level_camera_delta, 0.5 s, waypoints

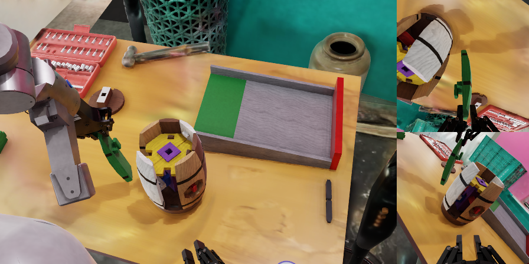R -55 621 247, -25 25 93, 75 -55 35, 18. L -216 538 436, 8 93 36, -97 15 -19, 11. Camera 725, -6 78 62, 100 8 0

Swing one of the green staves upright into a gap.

R500500501500500500499 L530512492498510506489
